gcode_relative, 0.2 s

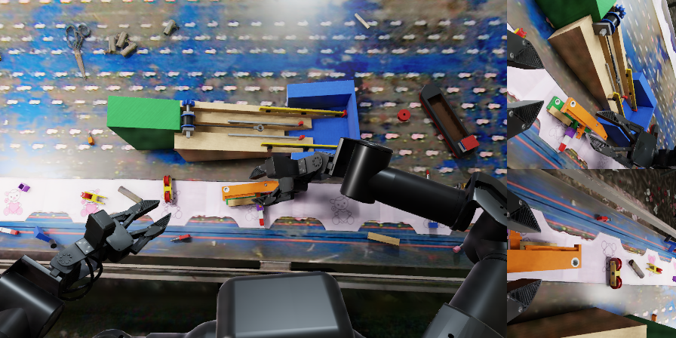R 346 60 100, -10 72 -69, 99 13 -1, 56. L 270 283 201, 55 -54 -64, -71 -71 -1, 39. Camera 153 -7 1102, 24 7 -97, 1 -100 -7

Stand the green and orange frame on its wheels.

T1 G91 G1 X2.1 Y-23.9 Z24.0 A0.0 B0.0 C0.0 S56.5
T2 G91 G1 X0.0 Y0.0 Z0.0 A0.0 B0.0 C0.0 S39.6
